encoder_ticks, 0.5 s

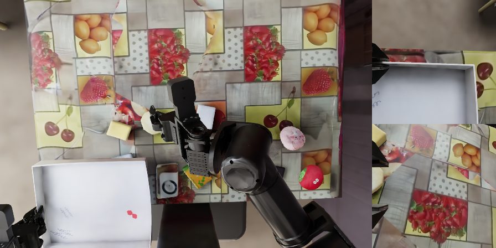R joints 14 -9 36 -116 -57 60 -46, 249 62 110, 33 38 -87, 26 -92 -30, 51. L joints 42 89 -73 -116 72 -37 33, -38 401 84, 27 1 -96, 5 -100 0, 3. Camera 296 18 875, -11 -1 -99, 1 -100 1
2208,1947,2452,729,1400,2729,1520,51,2527,3060,1214,728,2866,1629,2424,3

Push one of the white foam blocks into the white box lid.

2191,1963,2510,790,1344,2705,1475,38,2598,2953,1144,871,2766,1487,2445,0
